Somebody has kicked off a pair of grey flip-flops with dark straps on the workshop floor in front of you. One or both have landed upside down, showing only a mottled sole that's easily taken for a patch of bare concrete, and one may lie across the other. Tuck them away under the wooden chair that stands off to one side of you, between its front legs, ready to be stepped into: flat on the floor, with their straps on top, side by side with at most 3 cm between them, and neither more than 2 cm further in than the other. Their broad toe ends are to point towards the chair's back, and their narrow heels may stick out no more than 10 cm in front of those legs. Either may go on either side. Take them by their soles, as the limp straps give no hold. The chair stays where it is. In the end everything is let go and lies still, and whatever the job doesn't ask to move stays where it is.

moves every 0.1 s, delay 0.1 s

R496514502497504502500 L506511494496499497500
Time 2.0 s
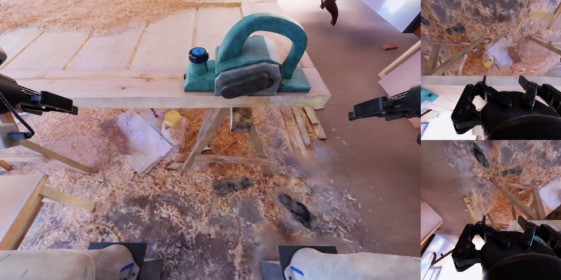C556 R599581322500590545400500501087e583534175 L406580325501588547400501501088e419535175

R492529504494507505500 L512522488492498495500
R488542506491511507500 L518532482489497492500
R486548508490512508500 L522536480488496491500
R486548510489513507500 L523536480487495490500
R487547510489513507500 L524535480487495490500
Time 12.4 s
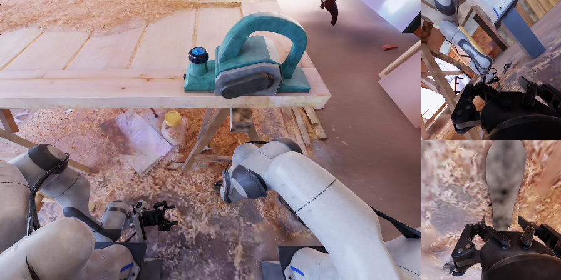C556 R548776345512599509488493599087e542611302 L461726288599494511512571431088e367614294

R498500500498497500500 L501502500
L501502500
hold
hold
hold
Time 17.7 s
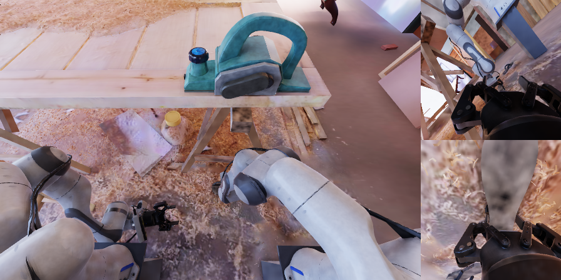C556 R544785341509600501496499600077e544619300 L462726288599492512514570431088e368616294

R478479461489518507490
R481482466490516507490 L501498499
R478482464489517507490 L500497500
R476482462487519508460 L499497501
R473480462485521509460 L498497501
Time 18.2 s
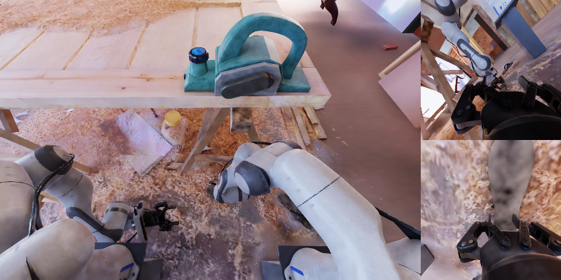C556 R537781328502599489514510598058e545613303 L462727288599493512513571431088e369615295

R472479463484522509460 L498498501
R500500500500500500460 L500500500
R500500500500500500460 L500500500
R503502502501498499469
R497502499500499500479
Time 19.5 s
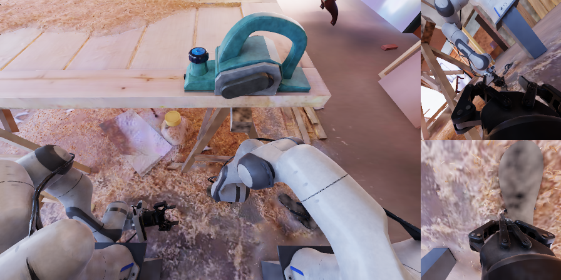C556 R532779321496598480526520594000e547610305 L462726288599492512514571431088e369615295

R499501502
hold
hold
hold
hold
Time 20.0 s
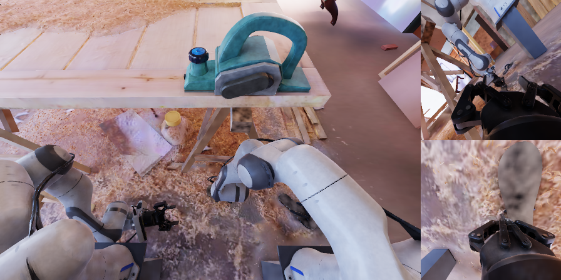C556 R532780321495598481527520594000e547610305 L462726288599492512514571431088e369615295

hold
hold
R504497507503497500540
R507495513505494500540
R510493520509491499540
R511492523511489499540
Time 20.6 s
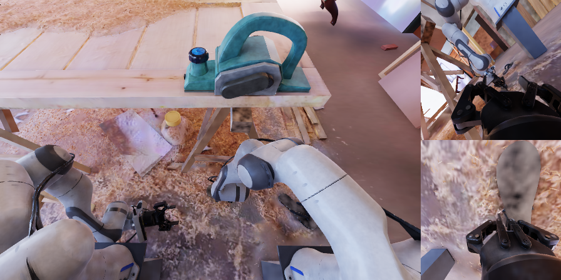C556 R533780323496598482525518595018e547610305 L462726288599492512514571431088e369615295

R509493518509490499540
R508493514508490499540
R508494511507490499540
R508495510507491499538
R508495506506492499529
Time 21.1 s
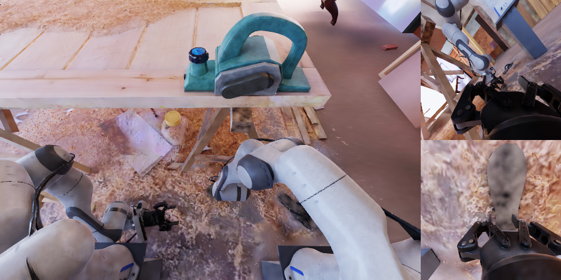C556 R535779330498600492517509598064e547610305 L462726288599492512514571431088e369615295

R507496505505493499519
R507497505505493500510
R507497506505493500500
R507497507505494500500
R506497504504495500500
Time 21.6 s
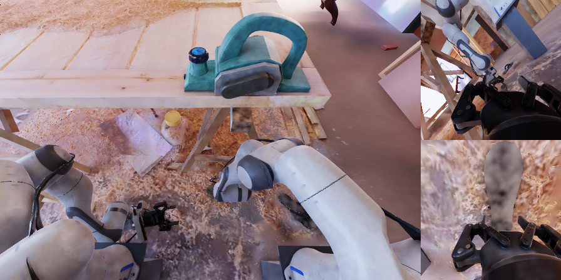C556 R537778333499600496512504599088e547611305 L462726288599492512514571431088e369615295

R505497502503496500500
R503497501502497500500
R502497500501497500500
R502497500501497500500
R502497500501497500500
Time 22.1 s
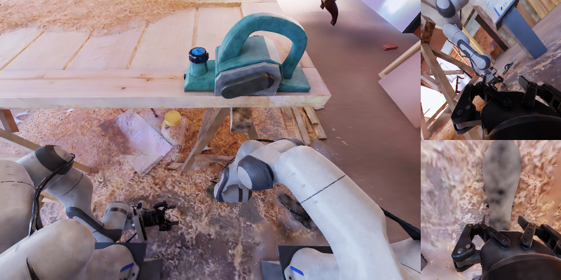C556 R537778334500600498511502599088e547611305 L462726288599492512514571431088e369615295

R502497500501497501500
R502497499
R502498498
R501498499
R499498499
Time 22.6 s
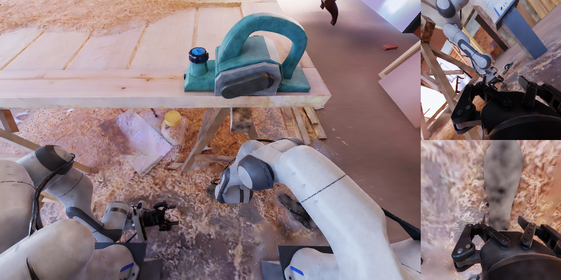C556 R538778334500600499508501600088e547611305 L462726288599492512514571431088e369615295

R497498500
R497498500
R497498500
R498498500
R499498500
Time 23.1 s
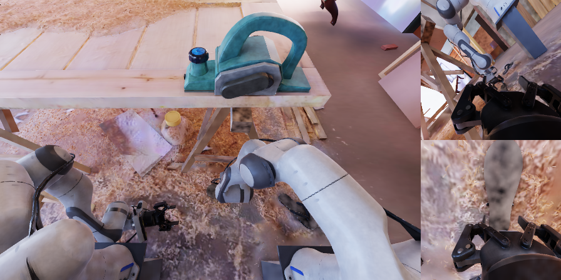C556 R538778334499600499508501600088e549611306 L462726288599492512514571431088e369615295

hold
hold
hold
hold
hold
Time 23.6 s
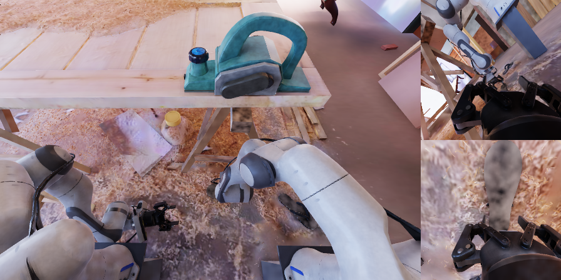C556 R538778334499600499508501600088e548611306 L462726288599492512514571431088e369615295

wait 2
R498505500500501499500
R495509499
R495515499
R495519500
R496522501
R498522502
R499523502
R499522503
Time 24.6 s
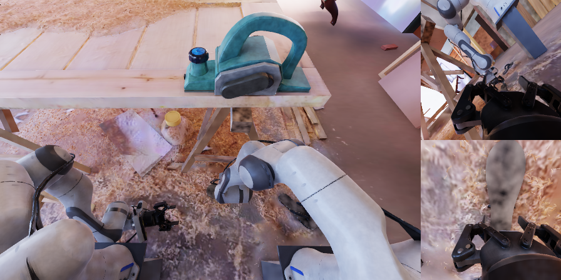C556 R537780333498600498507502600088e548613305 L462726288599492512514571431088e369615295

R499521503
R499520504
R499519504
R499516504
R499514503
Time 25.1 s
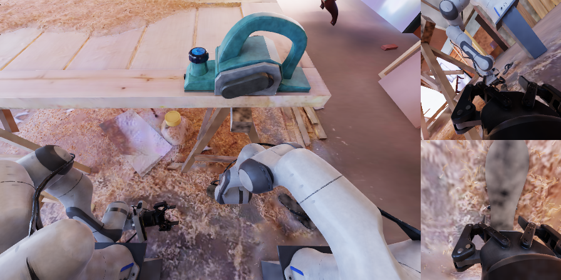C556 R537783333498600498508502600088e548616304 L462726288599492512514571431088e369615295

R499512503
R499512502
R499511502
R499510503
R498507503
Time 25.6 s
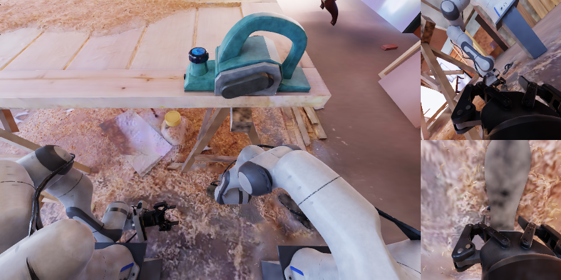C556 R537785333499600498508502600088e548618303 L462726288599492512514571431088e369615295

R498504503
R499501502
R500499502
R501498501
R501498500
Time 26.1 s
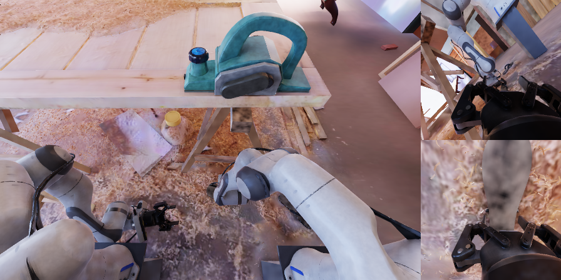C556 R536787334500600499509501600088e547620301 L462726288599492512514571431088e369615295

R501498499
R501498499
R501498499
R501498499
R501498499
R501498499
R500498499499501500460
R499498498499500500460
R498498499500500500460
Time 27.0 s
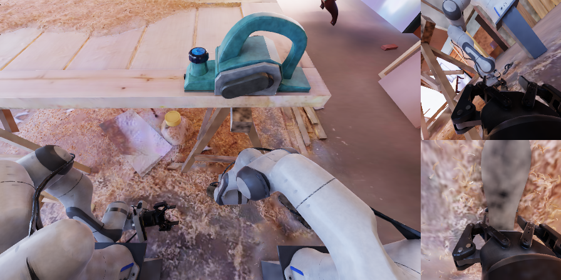C556 R537787334500600499509501600080e547620301 L462726288599492512514571431088e369615295

R498498499500500500460
R498498499500500500460
R498498499500500500460
R498498499
R498498499
R498491499
R498485499
R497481496498503501490
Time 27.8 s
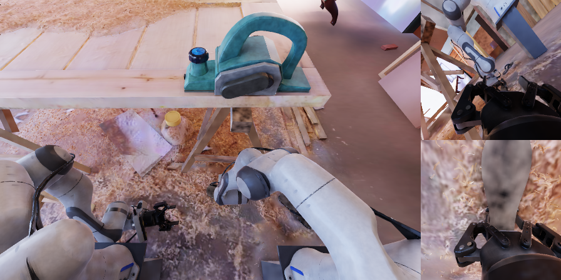C556 R537787333500600499509501600076e547619302 L462726288599492512514571431088e369615295

R496478493495506503490
R493477488492511505490
R491477484489515506490 Le505499505
R488476482487518507490 Le506499505
R485476481486520508490
